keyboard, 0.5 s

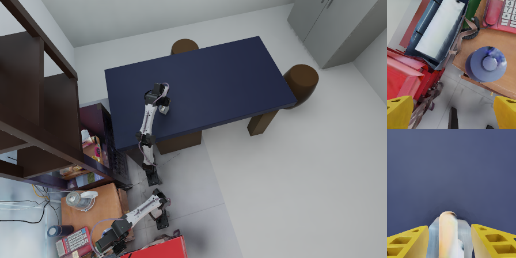R -206 1243 791, 16 86 49, 95 -1 -30, 38. L -424 1250 -98, -38 86 -34, -67 0 75, 70. Camera 1568, 0 91 42, 100 0 0

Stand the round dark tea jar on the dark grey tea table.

R> a75 r8 s75 k6 q19 l4
